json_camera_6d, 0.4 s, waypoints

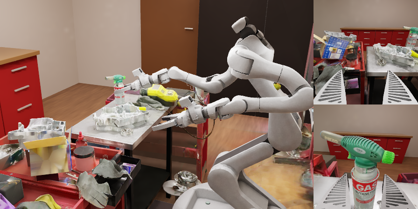R -251 -97 2223, -88 25 40, 30 -34 89, 98. L 12 93 1638, -86 23 45, 37 -33 87, 119. Camera 797, 0 -94 -34
{"right": {"position": [-0.251, -0.097, 2.223], "rotation": [-0.356, -0.907, -0.225, 0.304, -0.340, 0.890], "gripper": 0.098}, "left": {"position": [0.012, 0.093, 1.638], "rotation": [-0.349, -0.917, -0.195, 0.370, -0.326, 0.870], "gripper": 0.119}}

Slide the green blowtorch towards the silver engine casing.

{"right": {"position": [-0.250, -0.092, 2.219], "rotation": [-0.318, -0.940, -0.126, 0.552, -0.291, 0.781], "gripper": 0.099}, "left": {"position": [0.012, 0.093, 1.638], "rotation": [-0.349, -0.917, -0.195, 0.370, -0.326, 0.870], "gripper": 0.119}}
